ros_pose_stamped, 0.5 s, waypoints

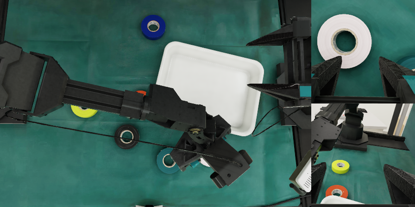R -4 -181 295, -2 100 -3, 99 2 10, 67. L -167 -141 59, -35 -27 -90, -62 79 0, 43. Camera -137 3 676, 16 -3 -99, 1 -100 3
right_pose: {position: {x: -0.0039, y: -0.1807, z: 0.2949}, orientation: {x: -0.475, y: -0.536, z: -0.515, w: 0.471}}
right_gripper: {position: 0.0672}
left_pose: {position: {x: -0.1669, y: -0.1412, z: 0.0590}, orientation: {x: 0.318, y: -0.921, z: 0.073, w: 0.214}}
left_gripper: {position: 0.0425}

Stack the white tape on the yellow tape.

right_pose: {position: {x: -0.0021, y: -0.1773, z: 0.2945}, orientation: {x: -0.486, y: -0.535, z: -0.507, w: 0.470}}
right_gripper: {position: 0.0426}
left_pose: {position: {x: -0.1746, y: -0.1443, z: 0.0428}, orientation: {x: 0.316, y: -0.922, z: 0.071, w: 0.213}}
left_gripper: {position: 0.0431}
